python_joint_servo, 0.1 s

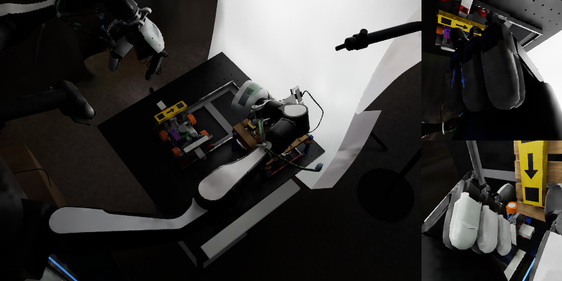R joints -8 -90 125 -110 79 -9, 559 -114 121, -10 3 -99, 0 -100 -3, 39, tips 36 103 71, 38 39 77, 23 74 6, 39 72 -7, 54 70 -20. L joints -16 -52 71 -6 72 60, 369 200 195, -69 -48 -54, 72 -39 -57, 87, tips 30 -130 77, 33 -17 81, 19 -74 13, 34 -73 0, 48 -73 -14. Camera 27 -540 1142, 33 39 -86, 76 -65 0
right.servo_j([-0.146, -1.565, 2.184, -1.918, 1.373, -0.150])
right.gripper.move(0.039)
right.move_thumb(0.036, 0.103, 0.071)
right.move_index(0.038, 0.039, 0.077)
right.move_middle(0.023, 0.074, 0.006)
right.move_ring(0.039, 0.072, -0.007)
right.move_little(0.054, 0.070, -0.020)
left.servo_j([-0.276, -0.915, 1.238, -0.106, 1.253, 1.042])
left.gripper.move(0.087)
left.move_thumb(0.030, -0.130, 0.077)
left.move_index(0.033, -0.017, 0.081)
left.move_middle(0.019, -0.074, 0.013)
left.move_ring(0.034, -0.073, 0.000)
left.move_little(0.048, -0.073, -0.014)

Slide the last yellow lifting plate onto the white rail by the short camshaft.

right.servo_j([-0.169, -1.569, 2.188, -1.904, 1.364, -0.162])
right.gripper.move(0.033)
right.move_thumb(0.036, 0.104, 0.071)
right.move_index(0.038, 0.038, 0.077)
left.gripper.move(0.092)
left.move_thumb(0.030, -0.129, 0.077)
left.move_index(0.033, -0.018, 0.081)
left.move_ring(0.034, -0.073, -0.001)
